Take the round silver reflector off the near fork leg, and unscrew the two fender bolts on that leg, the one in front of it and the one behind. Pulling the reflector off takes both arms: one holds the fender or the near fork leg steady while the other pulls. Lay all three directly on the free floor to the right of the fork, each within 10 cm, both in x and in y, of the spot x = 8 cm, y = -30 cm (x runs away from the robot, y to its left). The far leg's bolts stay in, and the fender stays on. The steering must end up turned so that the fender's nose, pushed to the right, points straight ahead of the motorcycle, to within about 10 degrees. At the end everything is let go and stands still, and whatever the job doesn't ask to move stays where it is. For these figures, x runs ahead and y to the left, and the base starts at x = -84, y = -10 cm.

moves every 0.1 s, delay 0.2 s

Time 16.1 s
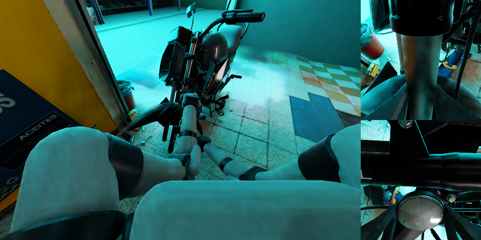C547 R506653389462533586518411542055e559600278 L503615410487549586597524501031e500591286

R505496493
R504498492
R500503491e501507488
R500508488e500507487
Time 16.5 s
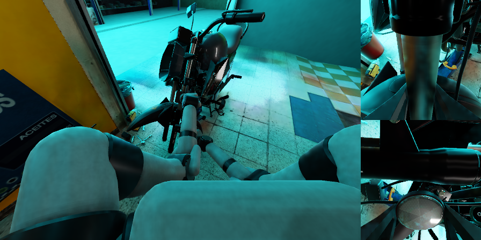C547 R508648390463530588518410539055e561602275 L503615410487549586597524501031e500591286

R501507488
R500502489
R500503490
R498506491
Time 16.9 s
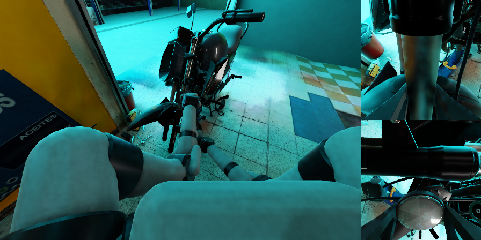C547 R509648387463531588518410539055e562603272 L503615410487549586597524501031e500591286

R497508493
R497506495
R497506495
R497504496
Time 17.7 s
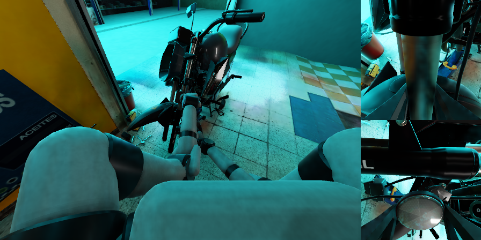C547 R509649385462532587518410540055e564604270 L503615410487548587597524501031e500592286

R505499491499500500490 L500500500500500500540
R510498482498500500490 L500500500500500500540
R518511478492501498490 L500500500500500501540
R523525479487501496490 L500497502500500501535
R520523484488501497490 L501496502500500500520
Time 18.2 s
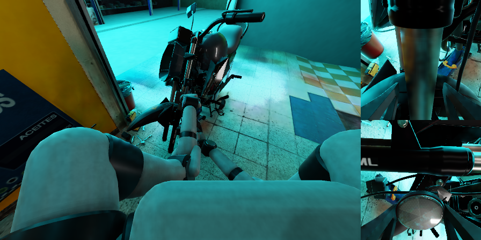C547 R512650380463536586517412544055e567605266 L503616410487549586597524501070e500592285

R520520485489502497490 L502492494501500500509
R522520484487502497490 L502489485
R520519485489501497490 L504490484
R520521486489501497490 L493498478498502501500
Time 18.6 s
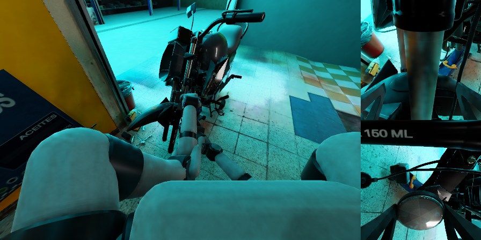C547 R520659373467553578514421559055e573605261 L504612408488548587597523501089e500593284

R522523486487502497490 L485500472496505501500
R522521488488502497490 L483498473497505500500
R522521488488502497490 L481501475497505500500
R522522487487502497490 L479503475497507500500
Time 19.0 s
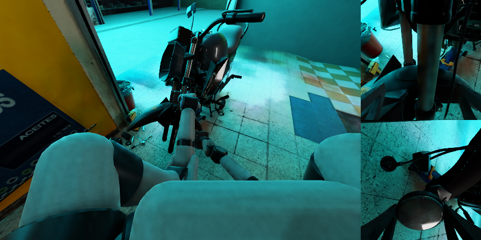C547 R527668367470567568511431572055e577605259 L499609399491550586597522497089e495599277

R521521488488502497490 L477504476497507500500
R521522490489502497490 L476506478496508500500
R521525491488502497490 L473507478496508499500
R522525492488502496490 L468507478496508499500
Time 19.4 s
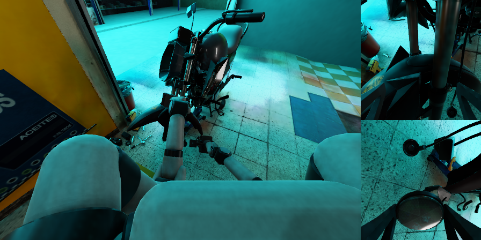C547 R534678361474579556510445583055e579604259 L492609390501553585597521486089e485605271

R521523496490502497490 L470509479495509499500
R517524498491501498490 L469510481495509499500
R516526499491501498490 L468509481496508499500
R505513503496501500490 L480508487497506500500
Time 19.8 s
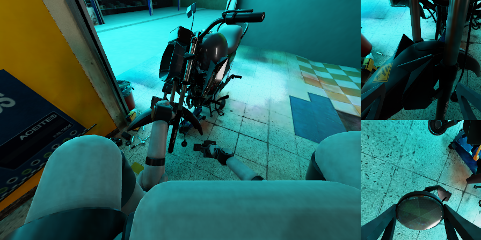C547 R544690356481589542509459591055e579603262 L478611382511557581595518474089e472607265

R504513505497501500490 L481509489497506500500e474499490
R507522505495500499490 L477509488496508498500
R513530504493501498490 L464509485496508500500
R506515507497501499490 L481507490497506499500
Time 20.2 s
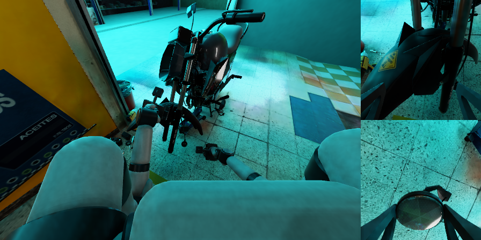C547 R548700353483593533510469594055e575602268 L468614377518561577593515466089e462607261

R501512511498500500490 L483509492497507499500
R510511521501500498490 L478510492497509498500
R503514509498500500490 L478509493498504500500
R488513505497500502490e463508513 L483512492497505499500
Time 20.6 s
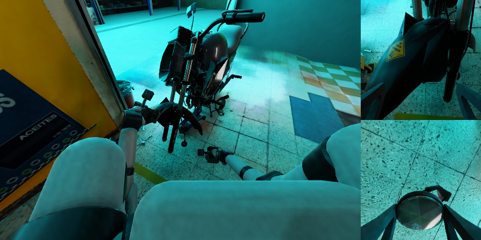C547 R555711354487596527510475596055e567600277 L458615374527563573589513457089e454607257

R477514502497498504490 L493508495498505498500
R486517498497499503490e487516502 L488506498
R505521498497500499490e491519502 L487510498498505499500
R503519501497500499490 L488508497498505499500
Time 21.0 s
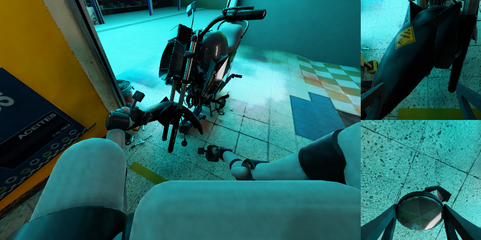C547 R549717351485596524511478597055e556603279 L449621367530564570588511453089e445611251

R500522502498500500490 L477510498498504501500
R498518505498500501490 L491511498498505499500
R506522504497500499490 L477512498498504500500
R505517508498500499490 L489509499499504499500
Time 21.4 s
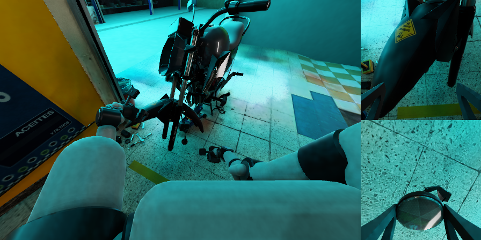C546 R554710354487597519511483598055e556596286 L444609372535566566585509447089e441600259

R504515506498500500490 L488509499499502500500
R506519503498500499490 L487513499498505499500e483510503
R506517505498500499490 L487509500499504500500
R508524501497501498490 L477513500498504501500
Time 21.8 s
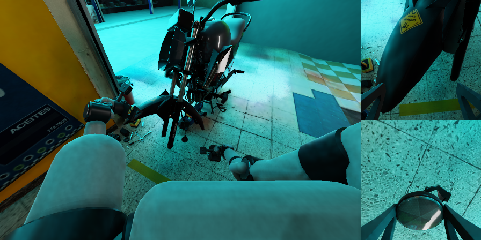C547 R558711355487598515510486598055e559597286 L443607370540567563581505442089e440599259

R507520503497501499490 L491510499498505499500
R509524502497501499490 L478514499498504499500
R507518506497500499490 L488510500499504499500
R507515505 L489509501
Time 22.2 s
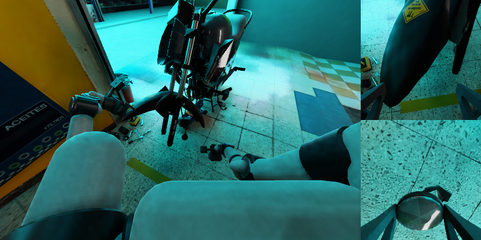C547 R555710348488599510510491599055e556596281 L432601362543568560579504439089e431594252

R509519504499501498490 L488513501499505500500
R508517505498500499490 L489510500499504499500
R510524500497501499490 L479514500498504499500e481506503
R509519506497500500490 L491511500499504499500e481506503
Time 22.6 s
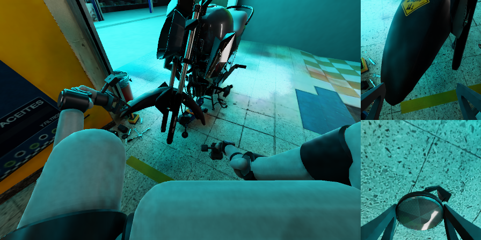C546 R560705355490599506510495599055e559592289 L428594369545569557577503436089e429586261

R509523502497501499490 L479516501498504501500
R508520504497500499490 L489511501499504500500
R505516503497500500490 L490510501
R508520502498501499490 L490513501498504499500
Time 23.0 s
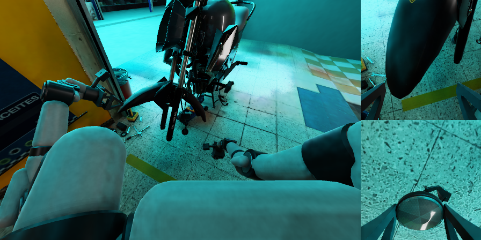C546 R560706354491600502510499599055e558593289 L421592368548570553573500432089e422582261

R508517505498501499490 L489509501499503499500e484501502
R510524501497501498490 L484515502498504500500e482498502
R509519505497501499490 L491513501499504501500
R511524502498501498490 L483519501498504500500
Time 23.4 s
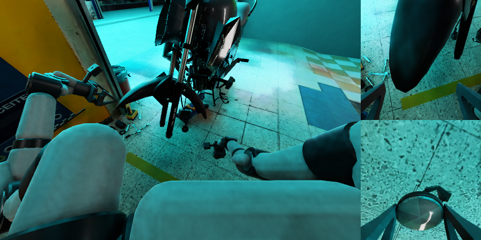C547 R567708353492600498511503599055e563597289 L422590368552570549569499428089e422580262

R508520505497500499490 L493513501499504499500
R506515505 L492509501e489499501
R508518504499500499490 L497512502499503499500e489498501
R507516504498500499490 L492511502
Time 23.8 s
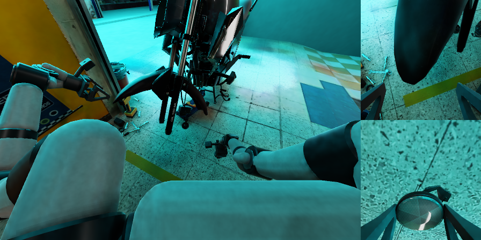C546 R567702358493600493511508599055e561591294 L416581372555569546566496425089e416567268

R509521502497501499490 L491513503499501500500
R507516505497501499490 L499509502
R508519504497500499490 L496511502499502500500e493501502
R508519505497500499490 L496512501499503500500e493498502
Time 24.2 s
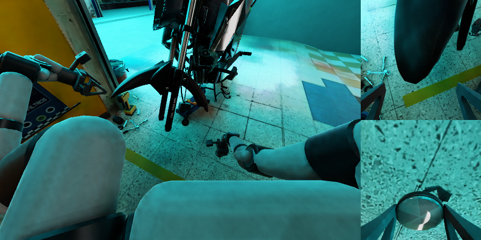C546 R568700354494599489513512598055e561591292 L413576372556570544565496424089e412560267

R508519505 L491511502
R507517504498501499490 L494508503500501501500
R505514505 L498509502
R504511505499501500490 L498507501e498499500
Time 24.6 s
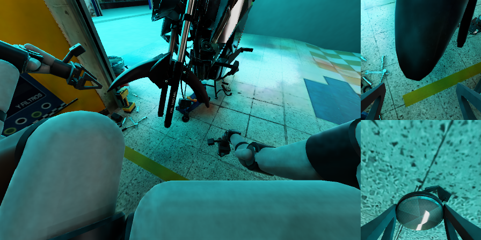C546 R568698357495599485512516598055e559590295 L408571374557571542563495423089e408551269

R504509503 L497504500e497495499
R505508504499500500490 L496503501
R504508504 L496502502
R504508504499501500490 L498505501500501500500
